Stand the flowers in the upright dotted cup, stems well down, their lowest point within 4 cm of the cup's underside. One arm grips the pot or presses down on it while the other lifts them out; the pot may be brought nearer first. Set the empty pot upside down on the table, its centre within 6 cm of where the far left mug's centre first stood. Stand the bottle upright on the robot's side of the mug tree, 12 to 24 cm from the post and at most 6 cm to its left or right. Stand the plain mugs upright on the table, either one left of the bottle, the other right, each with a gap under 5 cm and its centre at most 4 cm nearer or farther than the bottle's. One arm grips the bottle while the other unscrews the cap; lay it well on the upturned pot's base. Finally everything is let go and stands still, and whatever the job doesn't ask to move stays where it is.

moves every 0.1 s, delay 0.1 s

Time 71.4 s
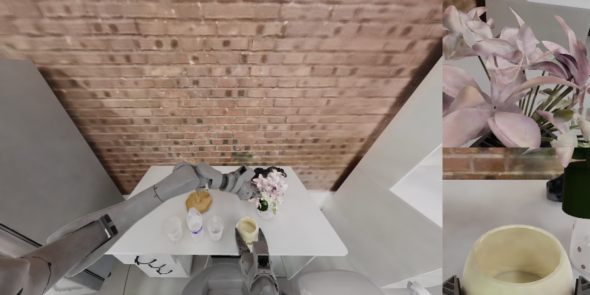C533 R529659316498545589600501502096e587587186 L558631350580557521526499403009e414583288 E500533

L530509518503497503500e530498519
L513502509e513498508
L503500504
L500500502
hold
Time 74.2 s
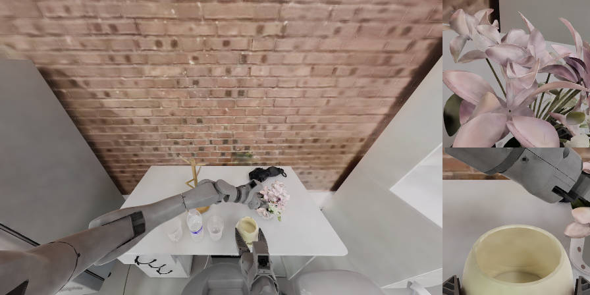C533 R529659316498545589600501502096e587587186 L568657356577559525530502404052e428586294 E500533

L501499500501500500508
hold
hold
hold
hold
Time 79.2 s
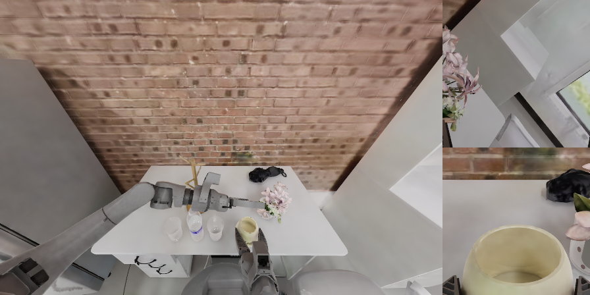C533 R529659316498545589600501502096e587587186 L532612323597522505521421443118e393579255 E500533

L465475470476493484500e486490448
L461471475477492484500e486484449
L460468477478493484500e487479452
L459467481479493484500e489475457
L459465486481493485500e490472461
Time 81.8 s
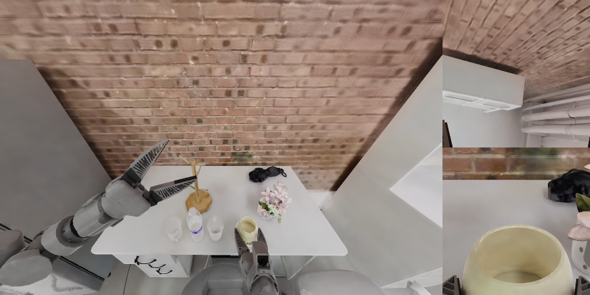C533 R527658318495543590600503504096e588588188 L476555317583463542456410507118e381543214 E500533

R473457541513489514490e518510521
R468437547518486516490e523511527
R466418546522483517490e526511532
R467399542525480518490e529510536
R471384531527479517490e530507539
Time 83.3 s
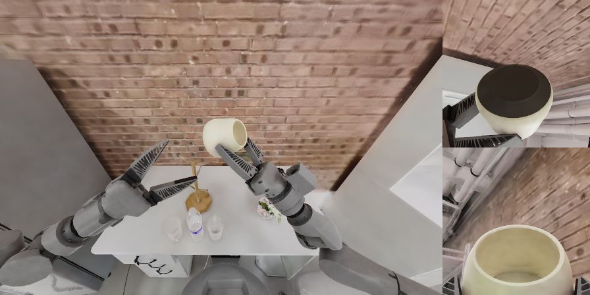C533 R504545324431440540550500587096e616590228 L476555317583463542456410507118e381543214 E500533

R501496500
R502497500
R501497500
R501497500
R501497501
R501498501
hold
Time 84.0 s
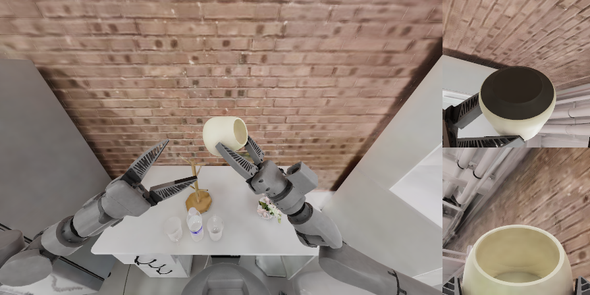C533 R505544324431439539550499587096e616590228 L476555317583463542456410507118e381543215 E500533

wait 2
L506496505e499499506
L522487516501500500500e497501519
L540478526502500499500e496502533
L550475529e496501542
L548479524500501500500e498497540
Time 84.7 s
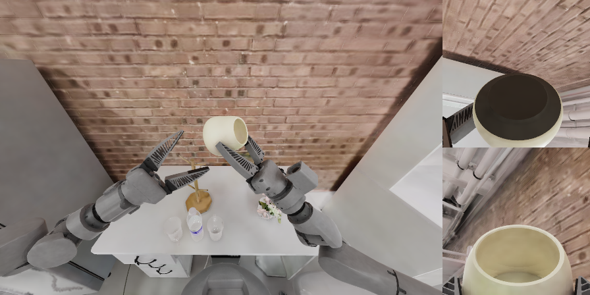C533 R505544324431439539550499587096e616590228 L486550325582463543456410506118e380543221 E500533

L533486514e499496527
L515493505e500498512
L504496502
L500498501
hold
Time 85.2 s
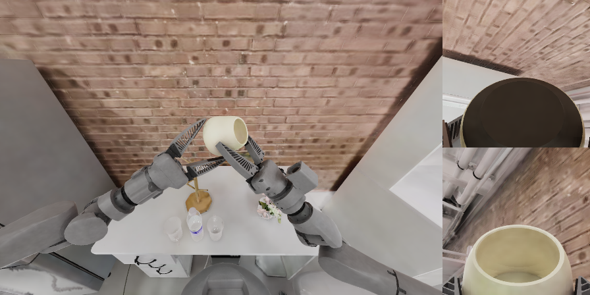C533 R505544324431439539550499587096e616590228 L497546330583463542457410507118e379542232 E500533

L499498501
L499498501
hold
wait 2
L500500500499500501460
L500500500500500501460
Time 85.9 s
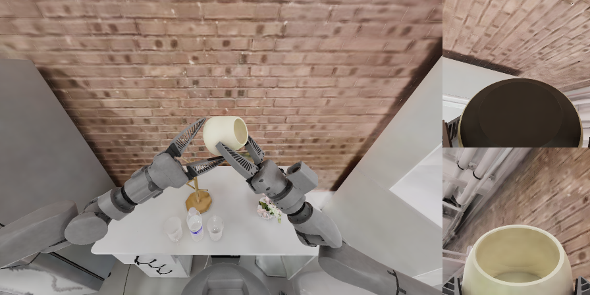C533 R505544324431439539550499587096e616590228 L497546331583464543457410507103e379542232 E500533

L500500498500500500460
L500500499500500500460
L500500499500500500460
hold
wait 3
R500500500500500500525
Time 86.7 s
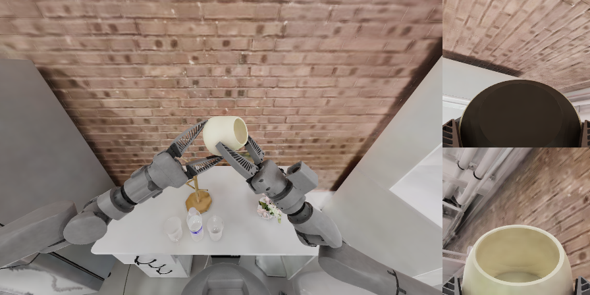C533 R505544324431439539550499587096e616590228 L497546330583463543457410507103e379542231 E500533

R500500500500500500525
R500500500500500500524
R500501500500500500505
hold
hold
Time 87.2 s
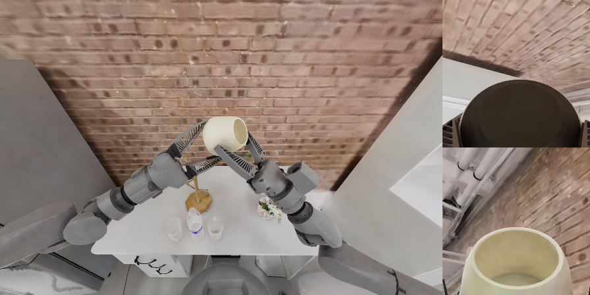C533 R505543324431439539550499587119e616590228 L497546330583463543457410507103e379542231 E500533

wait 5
L499500501e500500500
L496503504502499502490e500500500
L492506510504497504490e500502499
L487509516506495505490e500503498
L482512522508493507490e500505498
L476513527510491509490e500506498
L471514531512489510490e500507497
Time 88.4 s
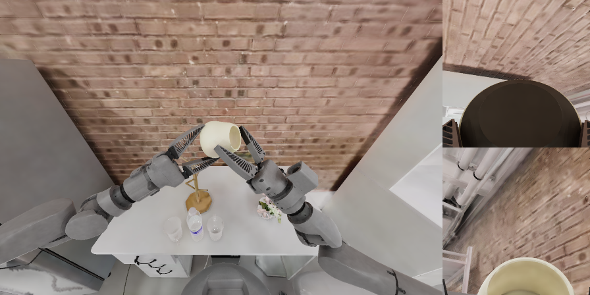C533 R505543324431439539550499587119e616590228 L492551336584468545466406497103e379544231 E500533

L466516534513488510490e501509498
L461516538514488512490e501510499
L456516540515487513490e501511499
L452516541516486514490e501512499
L448517542516486515490e502513500
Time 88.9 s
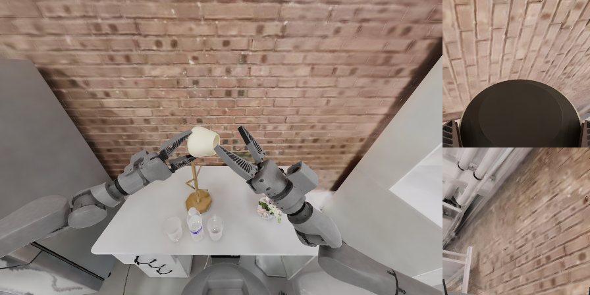C533 R505543324431439539550499587119e616590228 L474562352581476554492405471103e380549230 E500533

L445517542516486516490e502514501
L442517542516486517490e502515502
L440517540515486518490e503516504
L439517538515486518490e503516505
L440519536514487519490e504517508
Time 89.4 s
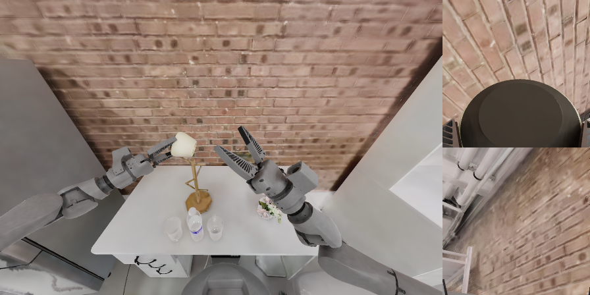C533 R505543324431439539550499587119e616590228 L447575370573487567531419451103e381556232 E500533

L441521534513488519490e504517510
L443522531512489519490e505517512
L445533529509490520490e505517514
L449537526506492520460e506517516
L454540523505493520460e506515517
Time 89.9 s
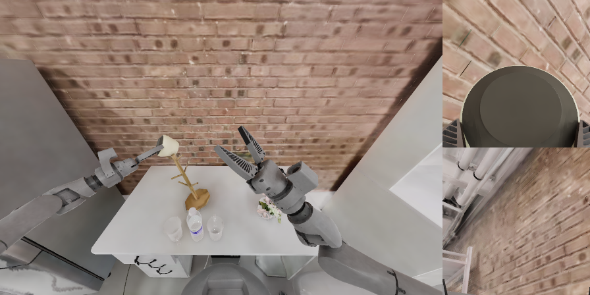C533 R505543324431439539550499587119e616590228 L419590383563499578565446446095e383564237 E500533

L459535521505494519460e506514518
L462533519504496519460e506513519
L468535517502498517490e507512521
L473537515501499516490e507510522
L478537513500500516490e507509522
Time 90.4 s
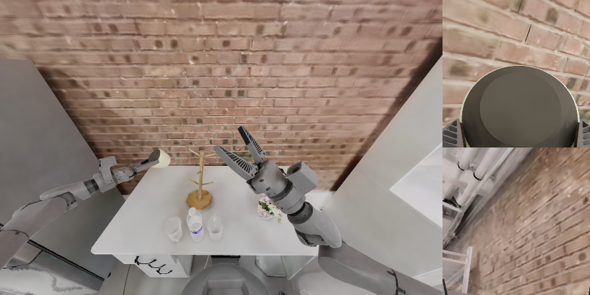C533 R505543324431439539550499587119e616590228 L400617391554521581583476450095e386571247 E500533

L482537510499501515490e507507521
L487536508498502514490e507505521
L491536506497503513490e507504521
L494534504496504512490e507503520
L497532502496504510490e506502520
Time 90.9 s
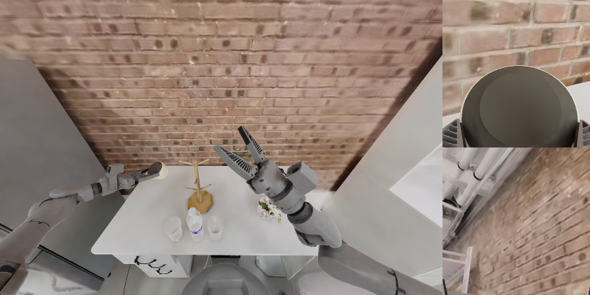C533 R505543324431439539550499587119e616590228 L394641392550542576585494447095e389574257 E500533

L499528501496504509490e506500518
L500526499496505509490e505500517
L501522499496505508490e505499516
L503518499497504506490e505499514
L502514499497504505490e504498512
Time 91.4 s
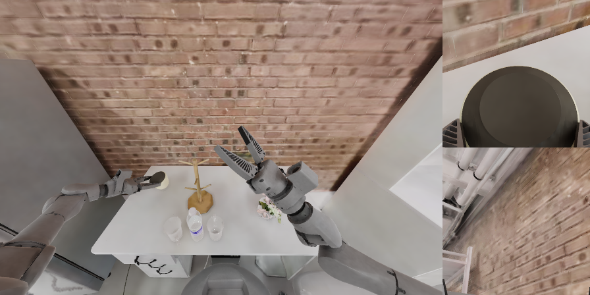C533 R505543324431439539550499587119e616590228 L394656390548555568581501442095e392575264 E500533

L502511498497503504490e503498511
L502505501499502502490e502498508
L500502501e502499505
L500498502e501500503
L501497502
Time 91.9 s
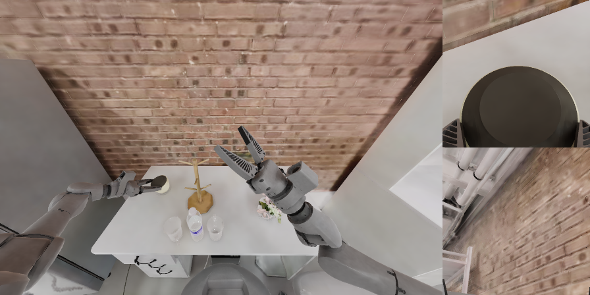C533 R505543324431439539550499587119e616590228 L395662388548561563579502439095e393574268 E500533

L500496502
L500496502
L500497502
L500497502
hold
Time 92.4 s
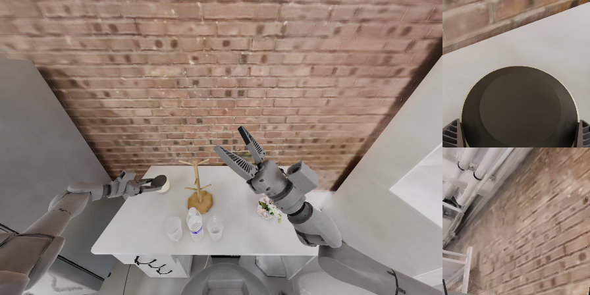C533 R505543324431439539550499587119e616590228 L395661389548560564579502439095e393574268 E500533

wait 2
L500503500
L500506500
L501506500
L501505500
L501505499499500500525
